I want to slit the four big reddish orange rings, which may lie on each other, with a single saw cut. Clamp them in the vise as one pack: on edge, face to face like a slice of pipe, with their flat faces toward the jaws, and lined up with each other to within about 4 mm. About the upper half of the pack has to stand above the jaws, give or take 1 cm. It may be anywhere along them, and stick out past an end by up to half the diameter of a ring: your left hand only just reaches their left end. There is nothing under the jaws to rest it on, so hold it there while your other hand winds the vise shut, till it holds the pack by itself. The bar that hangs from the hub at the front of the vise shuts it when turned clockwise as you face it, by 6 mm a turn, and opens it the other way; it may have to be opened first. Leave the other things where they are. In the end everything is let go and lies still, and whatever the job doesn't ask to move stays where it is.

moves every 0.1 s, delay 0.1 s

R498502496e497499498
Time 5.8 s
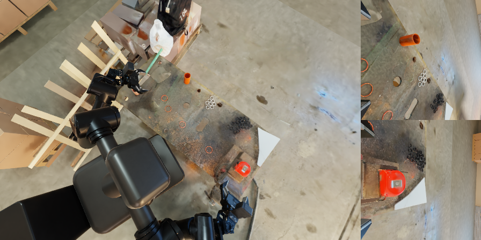C577 R575698208555556562576499435107e477695153 L456703351580558513516501401107e383688269

R491508487499500502500e487495492
R482516472498501505500e474490484
R473520458496501507500e462482477
R466522446494502507500e453474472
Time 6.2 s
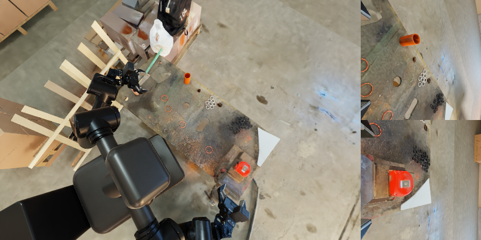C577 R571701202552559562576501435107e471692149 L456703351580558513516501401107e383688269

R460519439493502508500e447464470
R455514434492502508500e446456469
R454506435490501508500e448449471
R454500439489500508500e454445475
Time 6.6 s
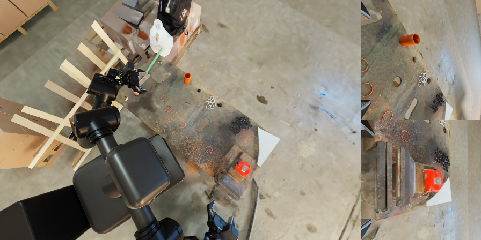C577 R556706180547568556575502434107e452679138 L456703351580558513516501401107e383688269

R459493448489499506500e461445480
R465490457490499505500e468449485
R473490468492499505500e478459490
R483494480495499503500e488474494
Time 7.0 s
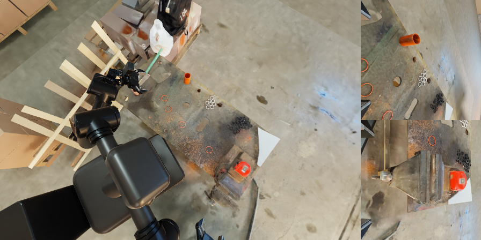C577 R542703162541578548576500435107e439661131 L456703351580558513516501401107e383688269

R493497491e494488498
R497500498
hold
hold
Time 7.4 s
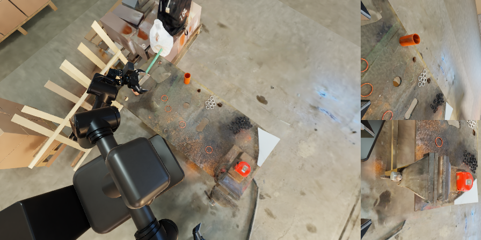C577 R539702158539580546577499436107e435655131 L456703351580558513516501401107e383688269

hold
R498513507504500498478
R497526515507500494478
R494532517509501495483e485491511
R493533518510501495474e491489504
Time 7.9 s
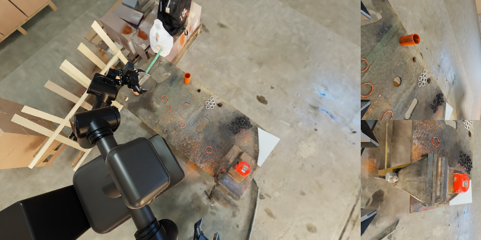C577 R539707162544574551577498436087e432655134 L456703351580558513516501401107e383688269

R492535516509500495478
R492534516509500496484
R494532518509500495475e502504500
R496533519509500494477e506506497
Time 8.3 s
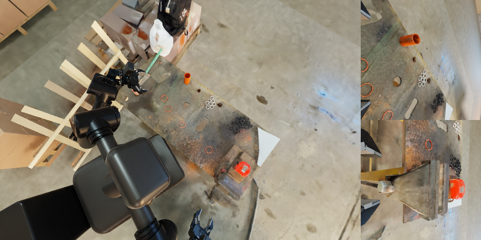C577 R537719169551563559577499436061e430655136 L456703351580558513516501401107e383688269

R493533518508500495484
R495533518508500494474
R497533519510500493478e514519499
R498532518509500494485e519518493
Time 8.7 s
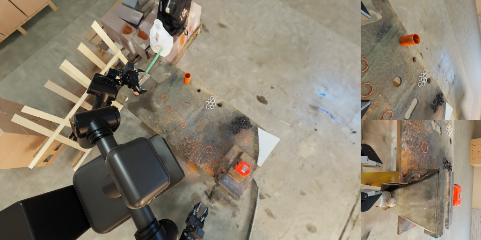C577 R536733176558548567576499435023e433661138 L456703351580558513516501401107e383688269

R500533517507499496484
R505534517507500495486
R509532516507500495491e528529500
R516530513505500497493e534524493
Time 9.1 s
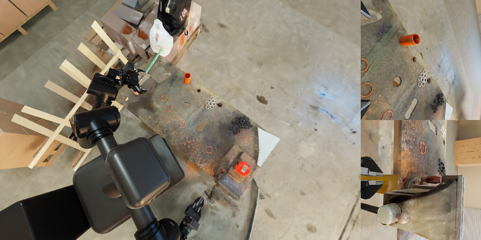C577 R536744181560538570576499435006e440670138 L456703351580558513516501401107e383688269

R521529510
R524525509501499498500
R527518498e535517494
R529515487e538511487
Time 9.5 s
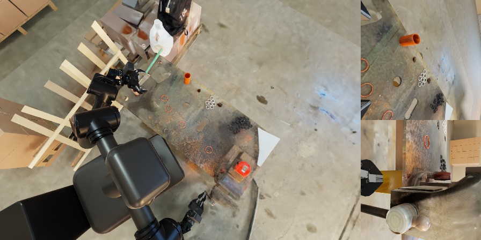C577 R544756184561534571576500435000e453679137 L456703351580558513516501401107e383688269

R528513481
R527505481
R530497479
R534487474
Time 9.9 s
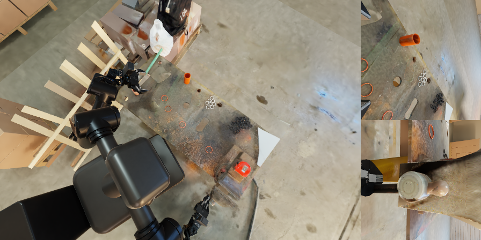C577 R552759178559535573578501437000e463682134 L456703351580558513516501401107e383688269

R534480473
R530472477
R528466479
R523458484500501497500
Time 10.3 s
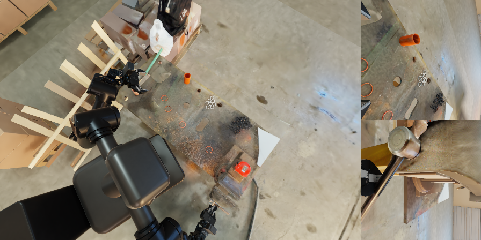C577 R561754170559536573577502437000e467679129 L456703351580558513516501401107e383688269

R519454489500501497500
R512451495501500496500
R507451500501500496500
R500451507501500496500
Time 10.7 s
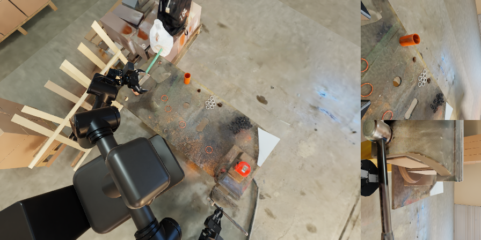C577 R564741166560537571576502435000e465671122 L456703351580558513516501401107e383688269

R494453513501499496500
R496467512502498497500
R498484508502498498500
R500495504
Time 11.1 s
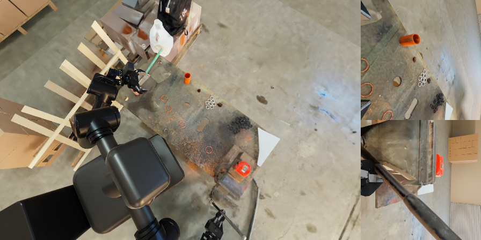C577 R563728168561535571576500435000e460663119 L456703351580558513516501401107e383688269

R500496504
R500496504
R500496504
R500496504
R500497503
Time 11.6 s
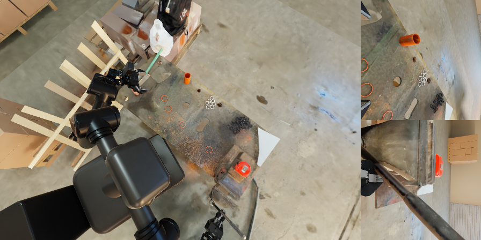C577 R563728168561535571576500435000e460663119 L456703351580558513516501401107e383688269

R500497503
R501498503
R501498502
hold
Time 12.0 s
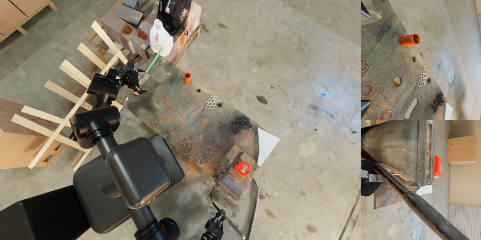C577 R563728168561534572576500435000e460663119 L456703351580558513516501401107e383688269

hold
hold
hold
R491491507
R483481514
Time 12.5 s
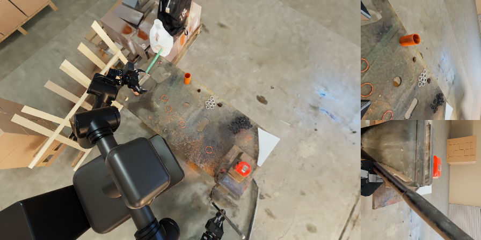C577 R563727169561534572576500435000e459663119 L456703351580558513516501401107e383688269

R475481519
R472489518
R469501518
R467508519
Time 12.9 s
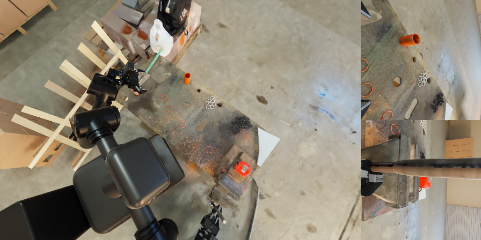C577 R555719177561532572577499436000e453657119 L456703351580558513516501401107e383688269

R468512518
R472521515
R475529513
R477533511499501502500
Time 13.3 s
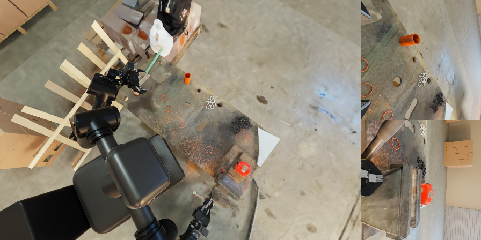C577 R544722186560532573577499437000e447657122 L456703351580558513516501401107e383688269

R483537506499502502500e505511504
R489541503499502502500e511515502
R491536501498500502500
R498535497
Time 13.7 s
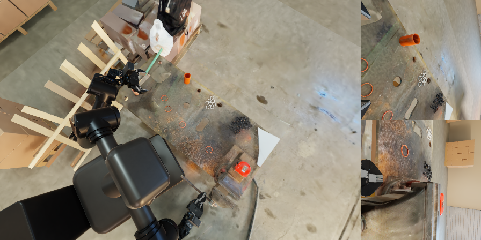C577 R538734190560532573577500437000e448663125 L456703351580558513516501401107e383688269

R502539492
R503536492
R508533489e519517503
R513534484e523519503
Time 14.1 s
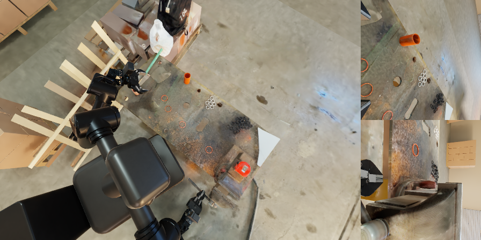C577 R539746189560532573577500436000e452670128 L456703351580558513516501401107e383688269

R512531484
R517526481498502502500
R522523476
R520519478
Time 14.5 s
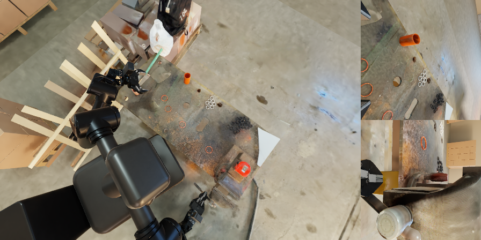C577 R544755185560532574578500437000e459676130 L456703351580558513516501401107e383688269

R508512482
R497507486
R486500479
R478495472
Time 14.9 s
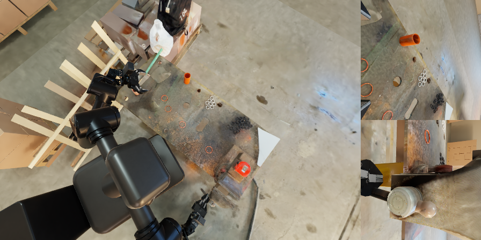C577 R547756181560532574578500437000e462677129 L456703351580558513516501401107e383688269

R475481472498501502500
R477469476
R485462477493501506500
R490463477487501510500
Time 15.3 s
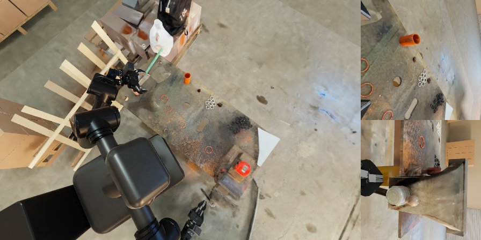C577 R540746173560533573577500436000e456666123 L456703351580558513516501401107e383688269

R492458479486500511500
R492459479486500512500
R492460479485499512500e495431485
R493459478485499512500e495434493
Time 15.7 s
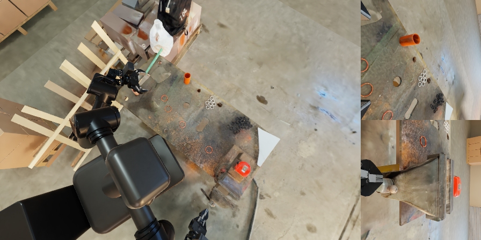C577 R539728168554553565577501436000e454640112 L456703351580558513516501401107e383688269

R495458477485500511500
R495458477484500511500
R496458477484500511500
R497457476484500510500
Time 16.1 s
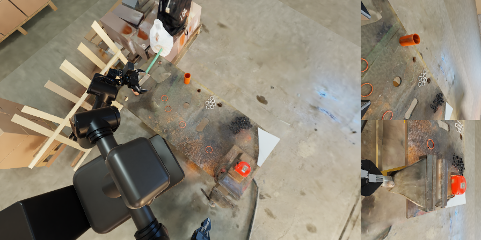C577 R538710162544571555577502436000e453616111 L456703351580558513516501401107e383688269

R499475481489500506500
R500493487494500501500
R499502491497501501500
R500502492
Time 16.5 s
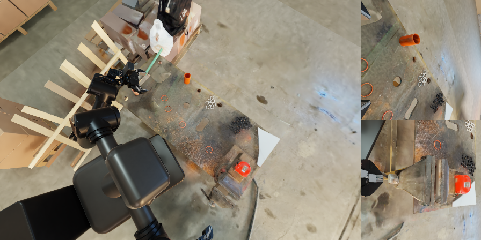C577 R538701159539579548578500437000e454604113 L456703351580558513516501401107e383688269

R500502492e497502501
R500503492e496502501
R501501494
R501501496
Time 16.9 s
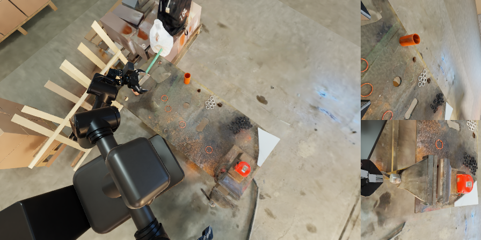C577 R538701158538580547577500437000e453604113 L456703351580558513516501401107e383688269

R500501497
hold
hold
hold
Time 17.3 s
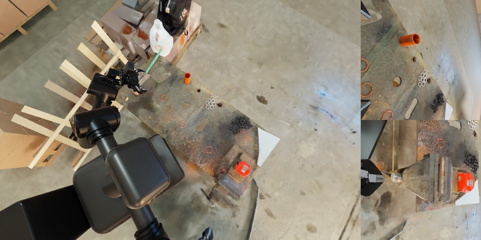C577 R538702157538580546577500436000e453604113 L456703351580558513516501401107e383688269

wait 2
L502504501e499500501
L507514504501501499500e498499503
L514528506501503499500e496497506
L519543505500503498500e493496509
L522553502499503497500e492495510
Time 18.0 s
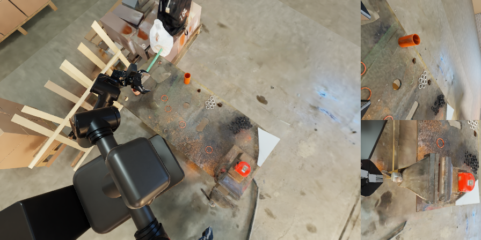C577 R538702157538580546577500436000e453604113 L461711355582555513514503401107e382687271

L520562496498502497500e491494510
L517565492498500497500e491494510
L510565487498498498500e491493509
L502561485498496499500e491493508
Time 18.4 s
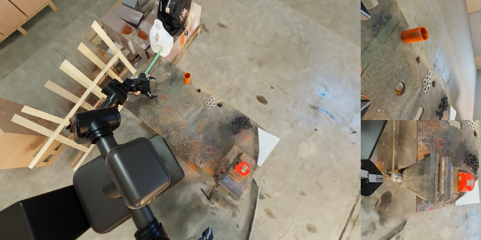C577 R538702157538580546577500436000e453604113 L469735354585551514515502401107e379685275

L496553484498496500500e492494507
L492542486498497500500e494495506
L493526490498498500500e496497504
L496512495e498498501
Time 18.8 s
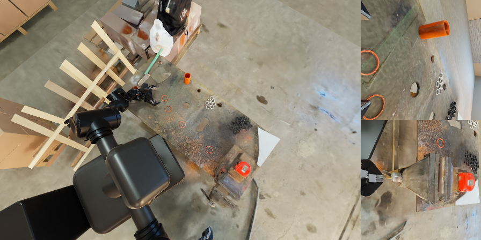C577 R538702157538580546577500436000e453604113 L467750350585550518520501402107e377684277

L499503498
hold
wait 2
L504503501500500500490
L508505501500500500490
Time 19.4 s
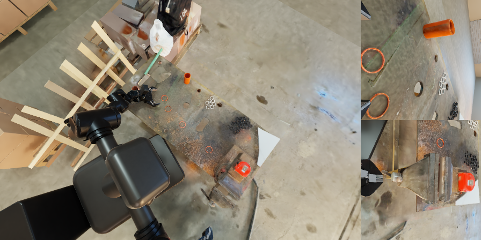C577 R538702157538580546577500436000e453604113 L467752349585550518521500402106e377684278

L511505502500500500482
L511505502500500500488e503501511
L511506502500500500483e502501512
L510506501500501500489
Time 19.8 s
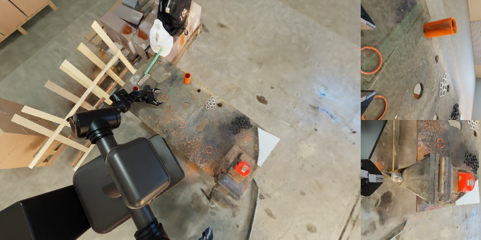C577 R538702157538580546577500436000e453604113 L470754349584550518521500402087e378685280

L510506501500500500486
L509505502501500500491
L507505502500500500489
L506506502500500500493
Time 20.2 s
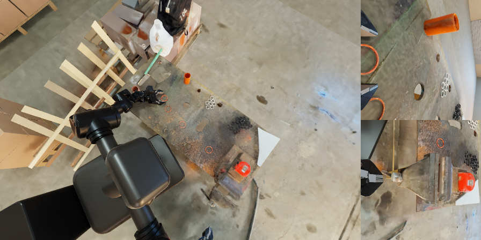C577 R538702157538580546577500436000e453604113 L473757350584551518521500402071e380686282

L503503501500500500484
L500500500500500500487e497497505
L497500499500500500487e495496504
L497501498500501500493
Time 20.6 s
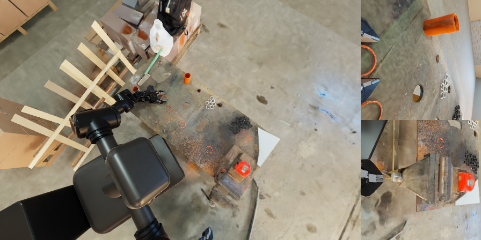C577 R538702157538580546577500436000e453604113 L474757350585550518521500402055e381686283

L498501498500500500492
L498501499500500501495
L498501500500500501460
L499501500500500501460
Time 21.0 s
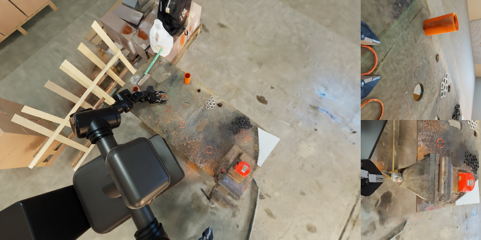C577 R538702157538580546577500436000e453604113 L474757350585550518520500402047e380686284

L499501500500500500460
L499501500500500500460
L499501500500500500460
L499497500
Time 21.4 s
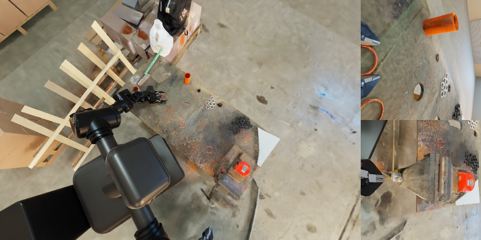C577 R538702157538580546577500436000e453604113 L474757350585550518520500402047e379685283

L499492500
L500487500
L502484501
L501484501
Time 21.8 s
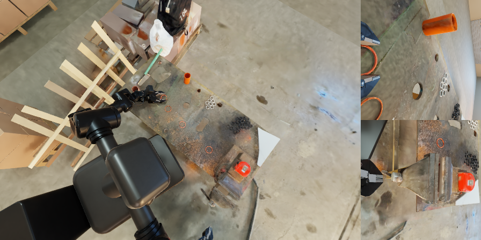C577 R538702157538580546577500436000e453604113 L473755350584551518520500402047e378684283

L501484501
L501489501
L501494501
L501498500
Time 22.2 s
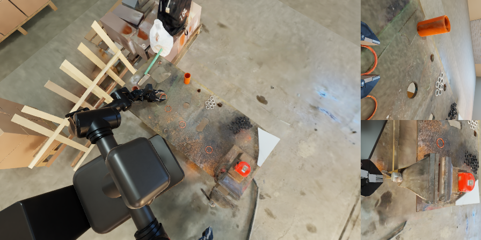C577 R538702157538580546577500436000e453604113 L473750350584551518520500402047e376683283

L502498500
L502498500
L501498500
hold
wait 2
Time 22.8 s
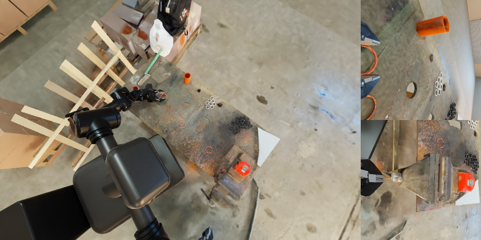C577 R538702157538580546577500436000e453604113 L473750350585550518520500402047e376682282

L499503486e494496495
L494508453500500501490e483486482
L489510424e474476472
L489508429e477477474
L493504462e489488487
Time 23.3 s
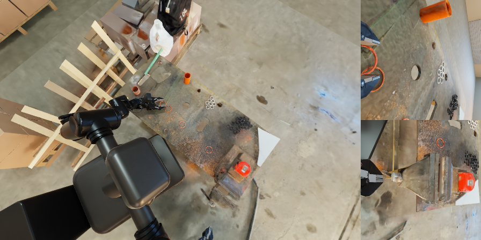C577 R538702157538580546577500436000e453604113 L471752329584550518521501402047e370677276

L498501489
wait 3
L504501500
L508502501
L512502502
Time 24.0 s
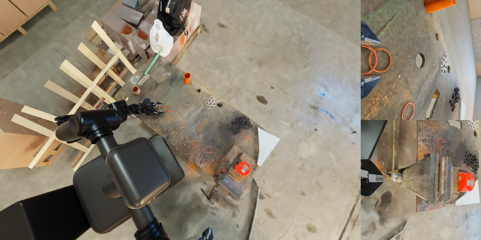C577 R538702157538580546577500436000e453604113 L471752326584551518520501402047e368675274

L512501503
L508501502
L507501502
L507502502
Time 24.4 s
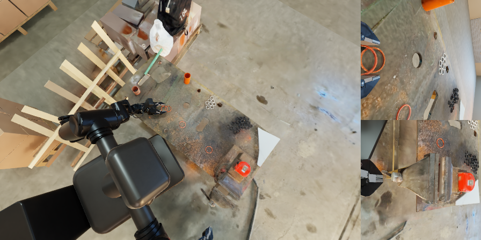C577 R538702157538580546577500436000e453604113 L475752327584551518520500402047e370677275

L508502502e503503509
L505501502e501501508
L504501501
L505502501
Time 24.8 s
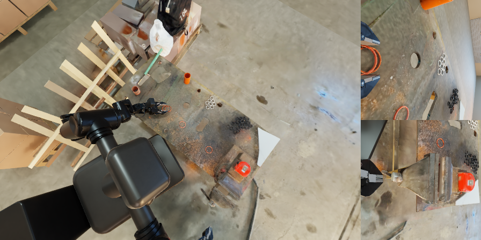C577 R538702157538580546577500436000e453604113 L477753327584551518520501402047e371678277

L506502502
L505501502
L504501501
L504501501
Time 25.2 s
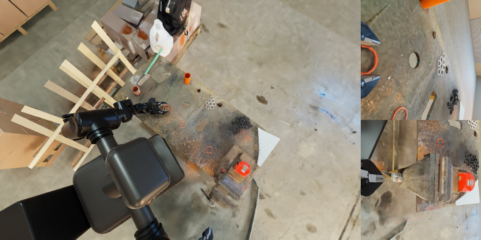C577 R538702157538580546577500436000e453604113 L479753328584551518521500402047e372679278

L504502501
L504503502
L503503502
L504502502
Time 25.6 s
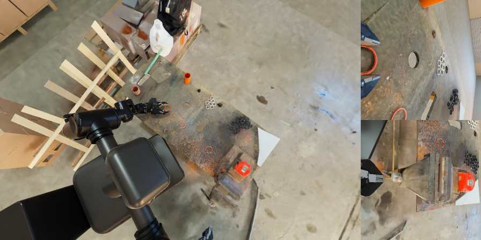C577 R538702157538580546577500436000e453604113 L480754328584551518520500402047e373680278

L503502501
L502503501
L502504501
L503504501
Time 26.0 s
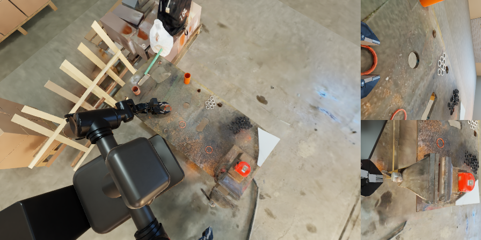C577 R538702157538580546577500436000e453604113 L481755328584551518520500402047e374681278

L503503501
L502503501
L501502501500500499522
L501501500500500499522
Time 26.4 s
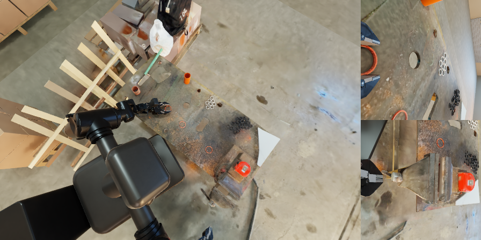C577 R538702157538580546577500436000e453604113 L482756328584551518520501402047e374682279

L501501500499500500520
L501500500499500500506
hold
hold
